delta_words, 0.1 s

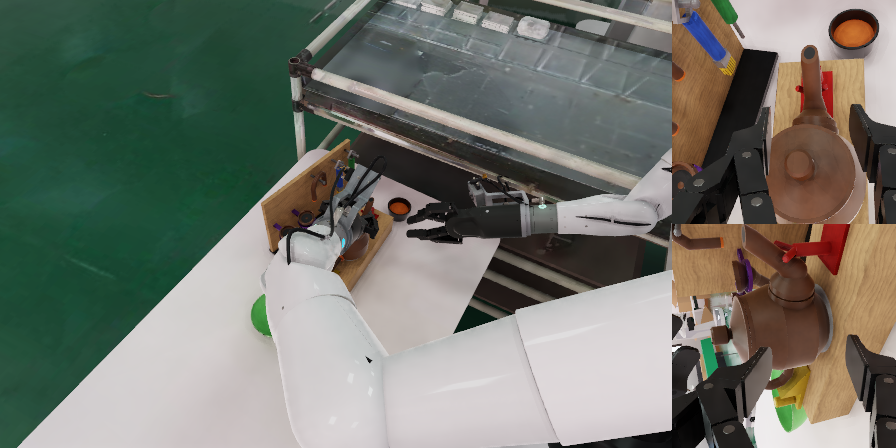R 169 803 605, -92 35 20, 34 94 -7, 44. L 48 734 598, 24 63 74, 88 18 -44, 44. Camera 928, 0 79 61, 100 0 0

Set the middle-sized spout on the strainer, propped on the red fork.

R right 3 near 2 tipaway 0 open 1 L left 12 up 1 near 36 tipaway 3 open 1
